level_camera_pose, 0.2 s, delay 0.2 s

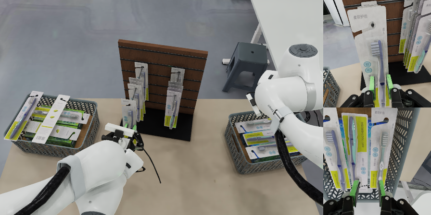R 454 761 517, 18 98 2, -17 1 98, 32. L -87 755 452, 18 32 93, 98 0 -19, 21. Camera 956, 3 81 59, 100 -3 0
R614690379518598502483501598032 L478689363518532593598500481021

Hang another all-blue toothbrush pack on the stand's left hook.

R617693361518598502483501598033 L479690367518533593598500481000
